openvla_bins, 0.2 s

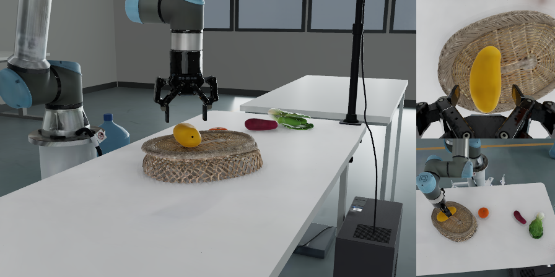R -53 -43 1167, -1 97 25, 97 -5 24, 87. Camera 363, 0 -97 -24

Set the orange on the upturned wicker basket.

128 98 120 128 128 128 255
